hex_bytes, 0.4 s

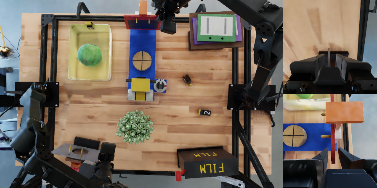R 56 578 316, -44 90 2, 4 0 100, 19. L -161 647 -252, -21 98 4, -19 0 -98, 22. Camera 737, -2 100 3, 100 2 0

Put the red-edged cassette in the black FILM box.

7FC80383F8007F6803FFF800800800800800800B82
